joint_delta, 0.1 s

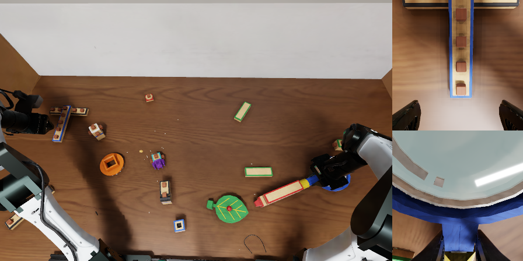R joints -26 108 71 -62 -9 39, 271 -361 45, -7 22 -97, -92 -39 -2, 23. L joints 42 140 132 -66 16 42, 426 585 101, 37 0 -93, -2 -100 0, 63. Camera 54 4 754, 49 3 -87, 3 -100 -2

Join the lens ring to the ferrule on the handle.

R503497491508504501477 L498501501499499499501
